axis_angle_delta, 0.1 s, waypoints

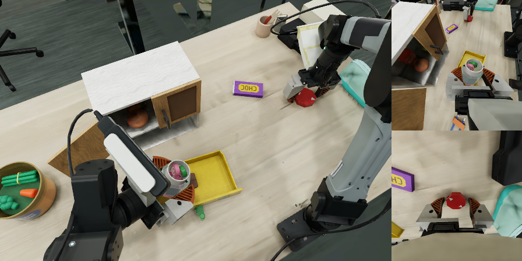R 306 -469 13, -1 0 -100, -21 -98 0, 85. L 223 27 127, 24 -76 -61, -97 -25 -8, 63. Camera 66 58 659, 41 -21 -89, -46 -89 0

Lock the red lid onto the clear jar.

right position: 0.0 0.0 0.0; rotation: -0.41 -0.82 -0.40 0.8; gripper: 4.8
left position: 0.0 0.0 0.0; rotation: -0.77 -0.42 -0.49 0.5; gripper: 4.7
